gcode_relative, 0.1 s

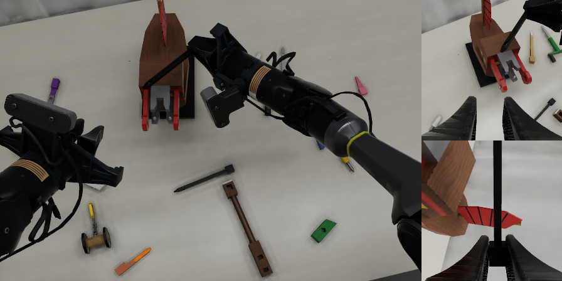R 480 -17 219, 72 63 -31, 23 21 95, 14. L 325 157 295, 66 -35 -66, -47 -88 0, 23. Camera 76 18 904, 33 -4 -94, -13 -99 0

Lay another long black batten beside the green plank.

T1 G91 G1 X-11.1 Y17.2 Z7.3 A-1.5 B-4.2 C4.6 S0.0
T2 G91 G1 X0.0 Y0.0 Z0.0 A0.0 B0.0 C0.0 S22.1
